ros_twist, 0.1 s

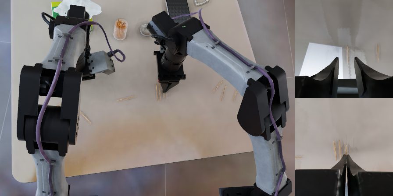R 345 -30 21, -1 -1 -100, 0 -100 1, 1. L 366 273 22, -3 1 -100, -98 -18 3, 28. Camera 0 203 859, 34 -19 -92, -7 -98 18

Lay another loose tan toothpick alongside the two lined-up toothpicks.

right_twist: {linear: {x: 0.006, y: -0.001, z: -0.007}, angular: {x: 0.00, y: 0.00, z: 0.00}}
right_gripper: {position: 0.000}
left_twist: {linear: {x: -0.006, y: 0.002, z: -0.005}, angular: {x: 0.00, y: 0.00, z: 0.00}}
left_gripper: {position: 0.028}
